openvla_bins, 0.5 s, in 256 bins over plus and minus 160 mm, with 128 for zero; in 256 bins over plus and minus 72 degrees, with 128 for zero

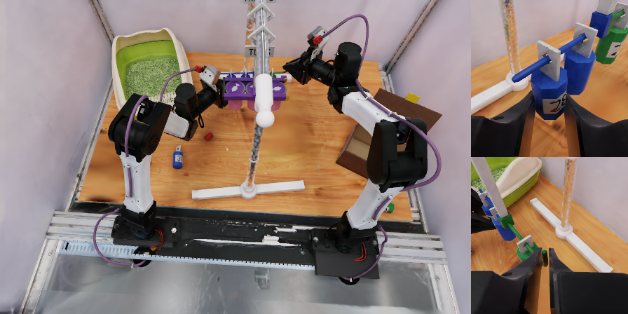R 165 -289 906, -76 -53 39, 65 -68 34, 5. L -15 -243 983, 72 -65 25, 69 62 -36, 32. Camera 921, 1 -46 -89

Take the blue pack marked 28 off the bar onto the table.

126 127 128 129 129 128 0 98 132 170 125 112 116 45
